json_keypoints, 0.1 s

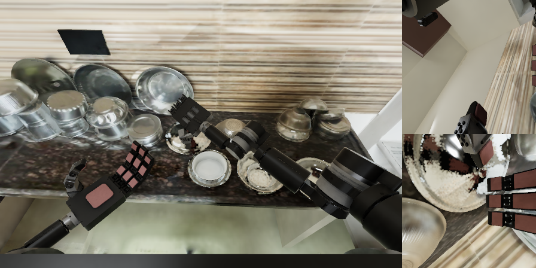R 719 73 45, 9 76 -65, 100 -8 5, 41, tips -24 92 161, -33 132 160, -38 154 137, -35 173 110. L 425 314 204, 90 22 39, -16 97 -18, 118, tips -32 -93 163, 55 -218 212, 50 -244 186, 47 -261 153. Base. Camera 110 1 685, 66 1 -75, 0 -100 -1
{"right": {"points": [707.4, -17.8, 122.3, 688.3, 75.6, 43.3, 748.8, 70.6, 46.1], "thumb": [-23.7, 92.0, 160.8], "index": [-33.0, 131.9, 160.1], "middle": [-38.2, 153.9, 137.0], "ring": [-34.7, 172.8, 110.5]}, "left": {"points": [317.6, 288.4, 157.5, 414.3, 381.3, 191.5, 436.0, 247.7, 216.2], "thumb": [-31.5, -92.7, 162.9], "index": [55.1, -218.3, 211.9], "middle": [50.4, -244.0, 185.9], "ring": [46.9, -261.0, 153.0]}, "base": [0.0, 0.0, 0.000]}

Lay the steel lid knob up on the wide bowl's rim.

{"right": {"points": [707.3, -17.8, 116.8, 692.1, 75.3, 38.1, 744.9, 70.9, 40.6], "thumb": [-23.3, 92.2, 160.5], "index": [-31.9, 124.8, 153.4], "middle": [-39.7, 146.7, 130.9], "ring": [-36.2, 165.8, 104.9]}, "left": {"points": [317.7, 288.5, 157.4, 414.3, 381.3, 191.5, 436.0, 248.0, 216.3], "thumb": [-31.7, -93.1, 162.1], "index": [55.6, -218.4, 211.9], "middle": [50.8, -244.2, 185.9], "ring": [47.0, -261.1, 153.0]}, "base": [-0.3, -0.2, 0.000]}
